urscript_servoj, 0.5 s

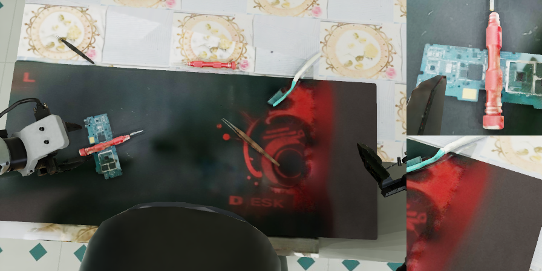R joints -8 -20 -40 -28 -14 52 81, 244 -261 152, 72 38 -59, 41 -91 -8, 82. L joints 10 75 -5 -2 -32 -2 -50, 196 224 74, 31 -61 -73, -89 -45 0, 49. Camera 120 6 750, 16 2 -99, 11 -99 0
servoj([-0.1395, -0.3535, -0.6952, -0.4961, -0.2499, 0.9139, 1.4105]) # right
rq_move(0) # right
servoj([0.1746, 1.3087, -0.0941, -0.0274, -0.5623, -0.0346, -0.8711]) # left
rq_move(102) # left

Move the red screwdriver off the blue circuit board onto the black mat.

servoj([-0.0265, 1.1185, -0.2992, 0.1148, -0.3905, -0.0143, -0.8290]) # left
rq_move(146) # left
